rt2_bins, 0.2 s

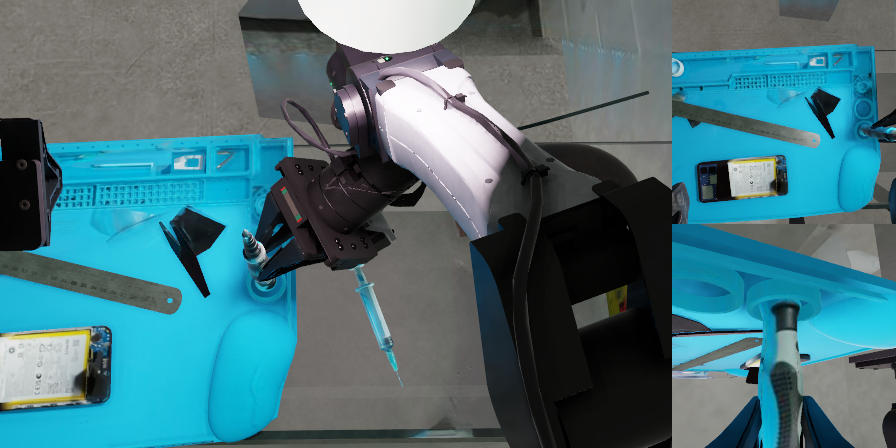R 296 61 70, -34 69 -64, -90 -44 0, 21. L 277 221 302, 45 -1 -89, 0 -100 2, 98. Camera 101 -1 700, 34 0 -94, -1 -100 0

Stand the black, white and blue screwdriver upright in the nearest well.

0 128 128 128 128 128 128 255 128 128 128 128 128 128 0
